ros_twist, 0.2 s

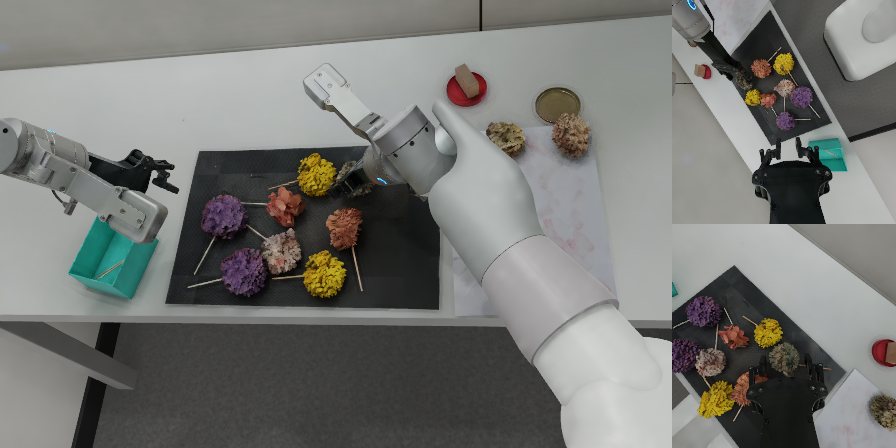R 628 -29 65, 40 44 -80, 75 -66 1, 70. L 511 190 198, 23 -28 -93, -83 45 -34, 27. Camera 155 -205 853, 43 22 -88, 10 -98 -19

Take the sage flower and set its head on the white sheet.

right_twist: {linear: {x: 0.013, y: 0.018, z: -0.078}, angular: {x: 0.00, y: 0.01, z: 0.00}}
right_gripper: {position: 0.070}
left_twist: {linear: {x: 0.000, y: 0.000, z: 0.000}, angular: {x: 0.00, y: 0.00, z: 0.00}}
left_gripper: {position: 0.028}
